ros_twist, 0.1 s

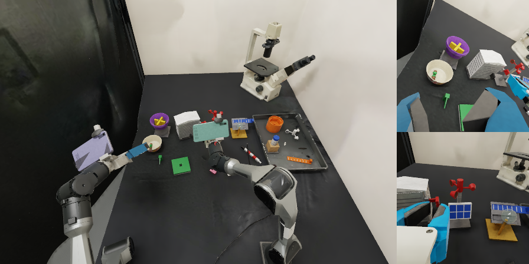R 557 -44 127, 93 12 -34, 13 -99 -1, 21. L 331 259 268, 87 -16 -47, 9 -88 46, 125. Camera -112 -6 858, 66 1 -75, 1 -100 -1

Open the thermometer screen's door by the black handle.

right_twist: {linear: {x: -0.063, y: 0.017, z: -0.003}, angular: {x: -0.01, y: 0.01, z: 0.12}}
right_gripper: {position: 0.020}
left_twist: {linear: {x: 0.000, y: 0.000, z: 0.000}, angular: {x: 0.00, y: 0.00, z: 0.00}}
left_gripper: {position: 0.126}
